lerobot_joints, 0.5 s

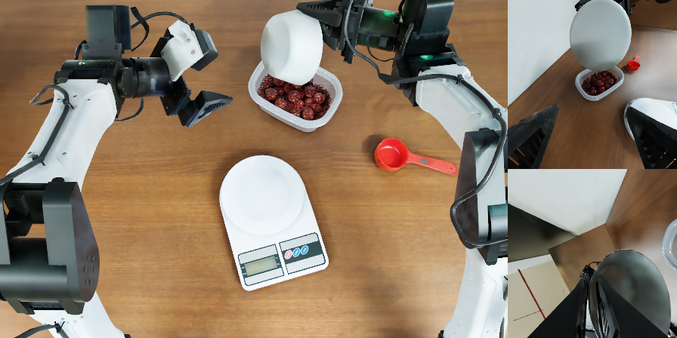R joints 6 124 87 26 -65 105, 526 -36 227, 30 95 -8, -41 6 -91, 8. L joints -2 109 82 -29 51 51, 452 106 170, 33 -78 -53, -92 -39 0, 95. Camera 29 35 897, 34 1 -94, 0 -100 -1
{"right_j1.pos": 6.2, "right_j2.pos": 124.2, "right_j3.pos": 87.4, "right_j4.pos": 26.3, "right_j5.pos": -65.5, "right_j6.pos": 104.7, "right_grip.pos": 8, "left_j1.pos": -1.8, "left_j2.pos": 109.4, "left_j3.pos": 82.0, "left_j4.pos": -28.5, "left_j5.pos": 50.5, "left_j6.pos": 51.2, "left_grip.pos": 100}

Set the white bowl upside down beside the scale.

{"right_j1.pos": 6.1, "right_j2.pos": 129.1, "right_j3.pos": 91.5, "right_j4.pos": 24.1, "right_j5.pos": -71.3, "right_j6.pos": 109.1, "right_grip.pos": 0, "left_j1.pos": -5.4, "left_j2.pos": 116.0, "left_j3.pos": 88.9, "left_j4.pos": -31.9, "left_j5.pos": 52.9, "left_j6.pos": 54.5, "left_grip.pos": 100}
